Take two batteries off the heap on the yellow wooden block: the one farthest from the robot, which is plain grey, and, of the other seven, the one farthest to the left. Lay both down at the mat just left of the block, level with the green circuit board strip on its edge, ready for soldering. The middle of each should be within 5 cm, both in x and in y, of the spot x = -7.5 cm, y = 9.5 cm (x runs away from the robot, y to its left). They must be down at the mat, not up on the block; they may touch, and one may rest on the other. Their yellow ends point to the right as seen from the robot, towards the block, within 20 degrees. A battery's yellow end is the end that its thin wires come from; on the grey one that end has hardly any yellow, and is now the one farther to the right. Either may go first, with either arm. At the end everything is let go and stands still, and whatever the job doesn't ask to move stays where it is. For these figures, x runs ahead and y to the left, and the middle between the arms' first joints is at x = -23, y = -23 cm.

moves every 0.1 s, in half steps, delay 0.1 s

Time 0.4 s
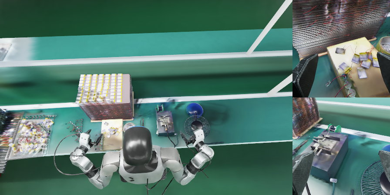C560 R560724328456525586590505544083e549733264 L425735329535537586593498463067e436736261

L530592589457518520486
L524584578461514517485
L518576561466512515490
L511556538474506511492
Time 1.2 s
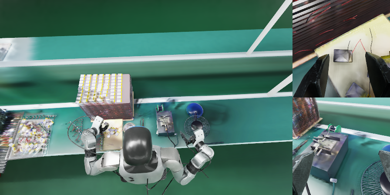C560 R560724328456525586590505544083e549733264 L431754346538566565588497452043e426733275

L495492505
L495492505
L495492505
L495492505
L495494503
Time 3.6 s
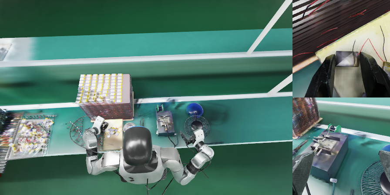C560 R560724328456525586590505544083e549733264 L431759349537565566587500451028e427734276

L505510495496500497490
L505498495
L505486497
L499472494
L497458495
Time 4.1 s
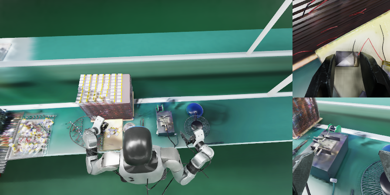C560 R560724328456525586590505544083e549733264 L431758348537567565588498452028e426733276

L489456494
L485462492
L491476495
L496486499
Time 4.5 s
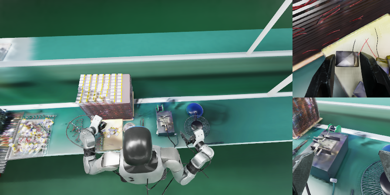C560 R560724328456525586590505544083e549733264 L428752347537566565588498452028e424731276

L500492502
L500492502
L500492502
L500492502
L500494502
L500496502
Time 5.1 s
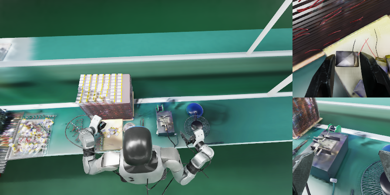C560 R560724328456525586590505544083e549733264 L428751347538566565588498452028e424731276

hold
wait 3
L481500493500492500490
L461500487500482500490
L429500474500470500490
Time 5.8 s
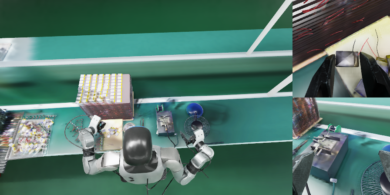C560 R560724328456525586590505544083e549733264 L426751346535566567589499455028e424731275

L408502467500460500490
L396510451500452500490
L396516437500450500490
L421528413500456500490
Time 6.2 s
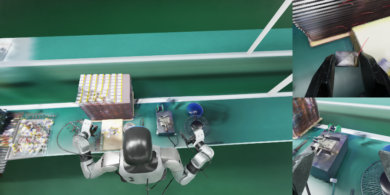C560 R560724328456525586590505544083e549733264 L410753338518566573598497479028e427731268

L447536398500464502490
L473544389501474504490
L484542393503480506490
L492542412501486506490
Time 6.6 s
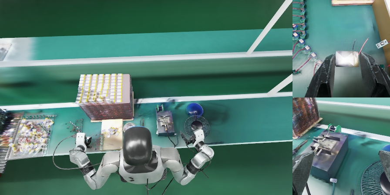C560 R560724328456525586590505544083e549733264 L404761319504565575600496498028e435734256

L495540431501490506490
L497538459499494504490
L500536474
L500524486
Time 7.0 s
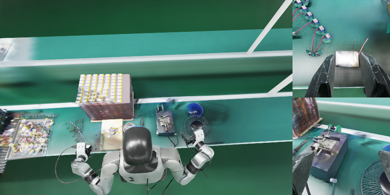C560 R560724328456525586590505544083e549733264 L403767311499564577600499503028e443734251

L506520489
L505514491496500497514
L505512491496500497513
L503510490496500497509
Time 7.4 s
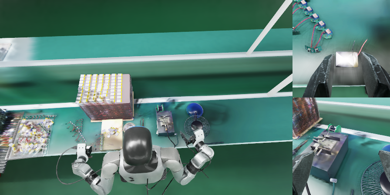C560 R560724328456525586590505544083e549733264 L403768311499564576600499503039e444735251

L503508492
L503508492
L503506492
L503506492
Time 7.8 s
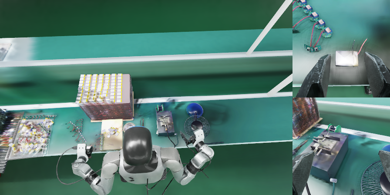C560 R560724328456525586590505544083e549733264 L403769310499565576600499503040e444735251

L501504494
L501504496
L501504496
L500502498
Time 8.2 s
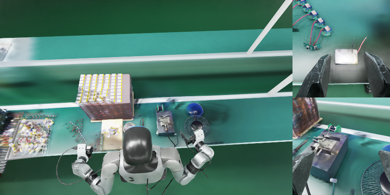C560 R560724328456525586590505544083e549733264 L403769310499565576600499502040e444734251

hold
hold
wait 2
L500494498
L500484498
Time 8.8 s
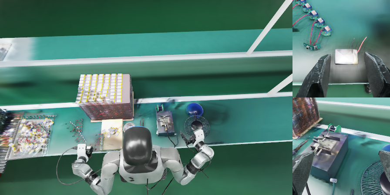C560 R560724328456525586590505544083e549733264 L403769310499565576600499503040e443734250

L502466500500506502500
L501446504501510506500
L504432513502532516500
L508430517501548522500
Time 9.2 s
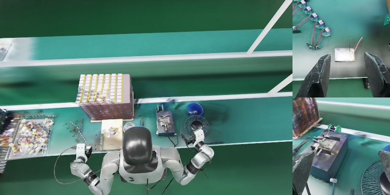C560 R560724328456525586590505544083e549733264 L404763309503568573600500496040e440731249

L513438522500566530500
L517444525500572532500
L519460525497576534500
L523470525497576534500
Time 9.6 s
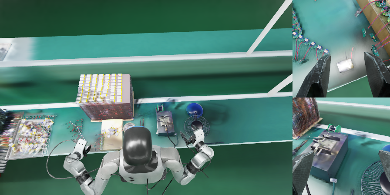C560 R560724328456525586590505544083e549733264 L407753312520572567588517456040e431725249

L525482526497578534500e447454519
L526488528497578534500e446450525
L530492532498578530500
L530494534500576528500
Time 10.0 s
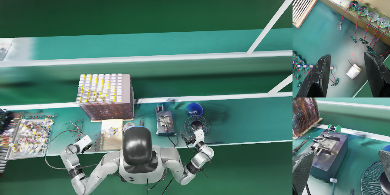C560 R560724328456525586590505544083e549733264 L411752316533580550553528420040e422717254

L528496532498576530495
L526498528495576534495e458450555
L526498528495578534495e462442559
L528498530496578530500
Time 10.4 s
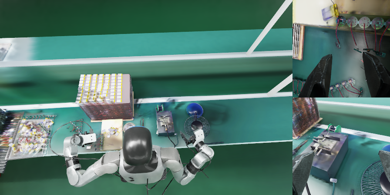C560 R560724328456525586590505544083e549733264 L415752321533590529504529404035e415712264

L530498532498576526500
L524500530496574530500
L523504525492576531500e491460578
L523506523491576533500e497476578
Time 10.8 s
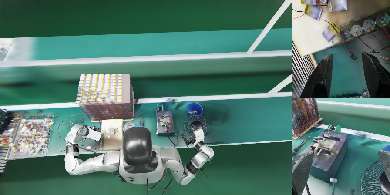C560 R560724328456525586590505544083e549733264 L421751329527595513455525414034e412706278

L522514517487576533500
L526518520488574531500
L517514521490564529500
L510510517492554527500
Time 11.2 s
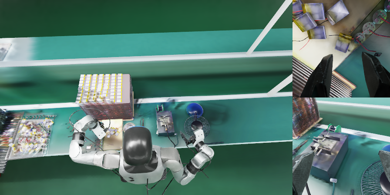C560 R560724328456525586590505544083e549733264 L427753334512599499419509442034e413706291

L502504512495538520500
L502500512498526512500
L501498510501512506500
L500492512504506503500
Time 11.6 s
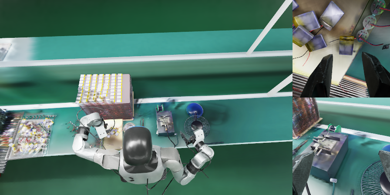C560 R560724328456525586590505544083e549733264 L427755334502600493410499457034e415707297

L500488512506502499500
L502486514506502499500
L502486514508502499500
L500486514508502499500
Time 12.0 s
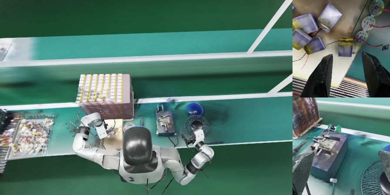C560 R560724328456525586590505544083e549733264 L427755334501600493409498458034e415706297

L501488510506502499500
L499490508
L499494506
hold
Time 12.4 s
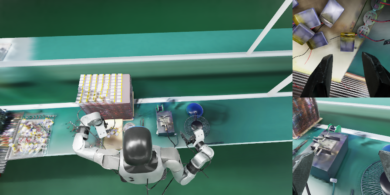C560 R560724328456525586590505544083e549733264 L427754335501600496409499458034e415706298

hold
hold
hold
L498506502
L495514503
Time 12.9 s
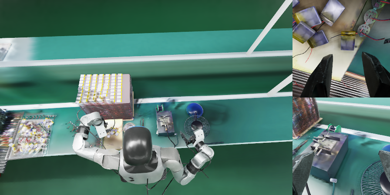C560 R560724328456525586590505544083e549733264 L427754336502600496409500458034e415706298

L495522503
L496526501
L499524496e498488500
L501518490e495480495
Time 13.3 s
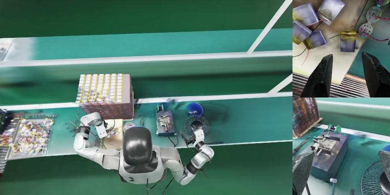C560 R560724328456525586590505544083e549733264 L427757337503600497409502458034e415707298

L500518484
L506518487
L501512494498500502475
L499506496498500502475
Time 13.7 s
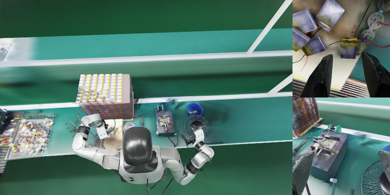C560 R560724328456525586590505544083e549733264 L427759335502600497409501459023e415705297

L499504496498500502487
L499504496498500502491
L499504496498500500491
L499504496498500500491
L499494496
L498486498
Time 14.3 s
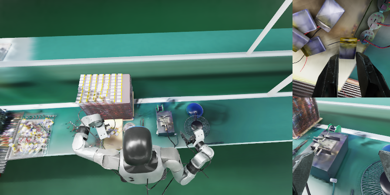C560 R560724328456525586590505544083e549733264 L427759335502600496409500459019e414704298

L496470499e496468499
L495458503e496460501
L488464500
L488478496
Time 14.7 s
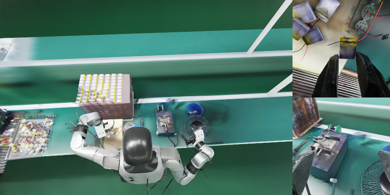C560 R560724328456525586590505544083e549733264 L426753335501600496409500459019e414700298

L488488498
L494492499
L500496502
hold
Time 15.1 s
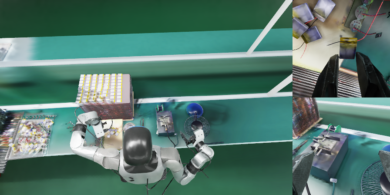C560 R560724328456525586590505544083e549733264 L424751335502600495409500459019e414699298

hold
L502498502
hold
hold
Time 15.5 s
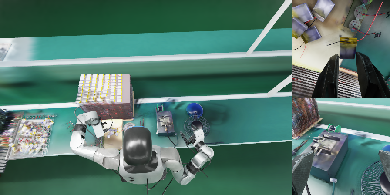C560 R560724328456525586590505544083e549733264 L424751335502600495409499459019e414699298

L490498503502486500490
L477498503502474500490
L459500503500452500490
L445500505500438500490
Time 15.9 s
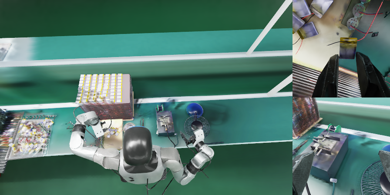C560 R560724328456525586590505544083e549733264 L421751335502600496415499448019e414698297

L435502503500424500490
L429504500500418500490
L431512489500414500490
L435520477500414500490
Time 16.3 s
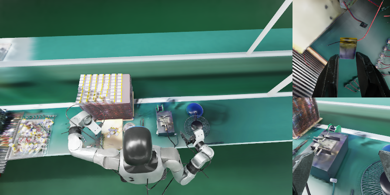C560 R560724328456525586590505544083e549733264 L410752335504600497448500415019e413697293

L450540449500416502490
L468558427502418502490
L486564427502436500490
L500564443502452498490
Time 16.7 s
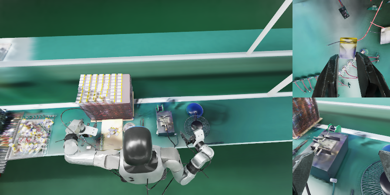C560 R560724328456525586590505544083e549733264 L403761323504600498495498400019e411694286

L501550466502474500490
L497540475499488504490
L496524487
L496518487
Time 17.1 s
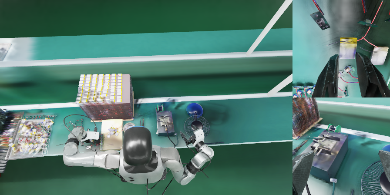C560 R560724328456525586590505544083e549733264 L404768320506600501506501400019e411693284

L491510489497500504514
L491506489495500503513
L491504489495500503509
L491504489
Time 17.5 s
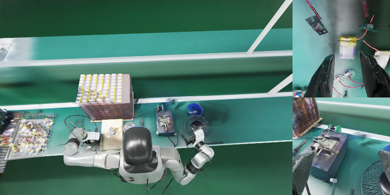C560 R560724328456525586590505544083e549733264 L404769320506600501506501400030e411693284

L491504491
L493502491
L495502493
L499502496
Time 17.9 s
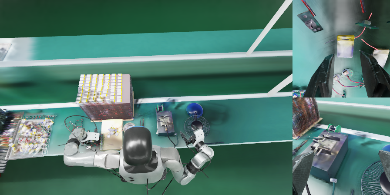C560 R560724328456525586590505544083e549733264 L403769319505600500506499400030e411693284

hold
hold
hold
L500490500
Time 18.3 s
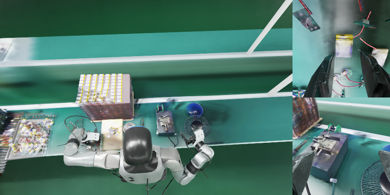C560 R560724328456525586590505544083e549733264 L403769319504600500506499400030e411693283

L500482500
L500464500
L505450505
L503436506503500496513
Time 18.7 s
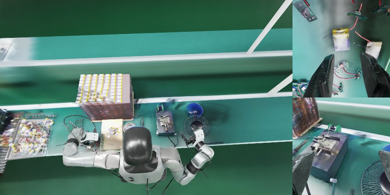C560 R560724328456525586590505544083e549733264 L402764318502600498506498400030e412690282

L501432508503500494513
L499446508503500496517
L497460508505500497511
L497478506502500498506
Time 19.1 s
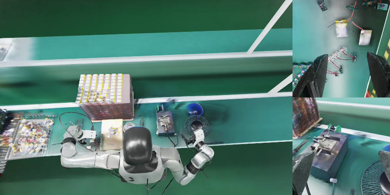C560 R560724328456525586590505544083e549733264 L401755318504600498506498400051e413684281

L499488506
L501494508
L501496508
L501496508
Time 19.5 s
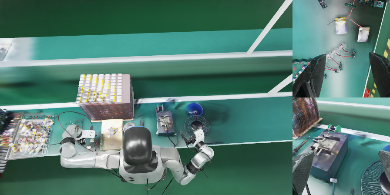C560 R560724328456525586590505544083e549733264 L401753318503600498506498400052e413684281

L503498508
L503498506
hold
hold
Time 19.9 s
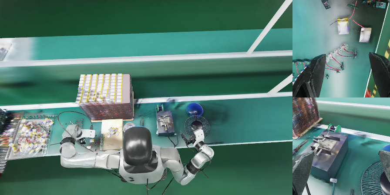C560 R560724328456525586590505544083e549733264 L401753319504600499506499400052e413684281

hold
hold
hold
hold
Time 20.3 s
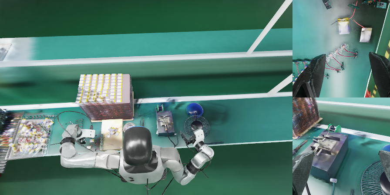C560 R560724328456525586590505544083e549733264 L401753319504600499506499400052e413684281

hold
hold
hold
hold
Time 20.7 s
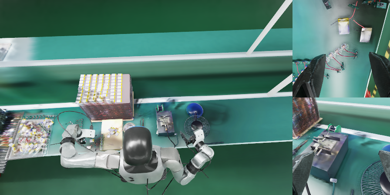C560 R560724328456525586590505544083e549733264 L401753319504600499506499400052e413684281

hold
hold
hold
hold
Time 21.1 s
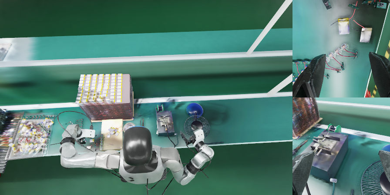C560 R560724328456525586590505544083e549733264 L401753319504600499506499400052e413684281

done
